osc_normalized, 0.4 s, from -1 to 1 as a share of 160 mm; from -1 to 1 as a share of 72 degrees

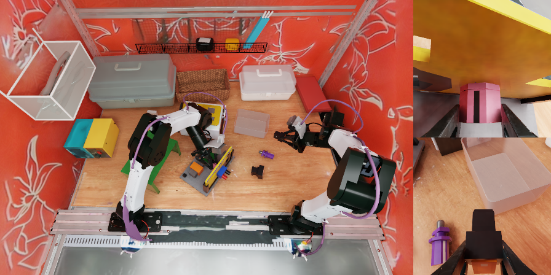R 330 -287 98, 44 67 -60, 83 -55 0, 26. L 214 9 65, -66 -46 -60, -75 50 44, 33. Camera -117 12 845, 51 3 -86, 2 -100 -2

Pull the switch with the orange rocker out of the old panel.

[-0.030, 0.012, -0.314, 0.001, 0.001, -0.001, 1.00, 0.000, 0.000, 0.000, 0.002, 0.001, -0.002, 1.00]
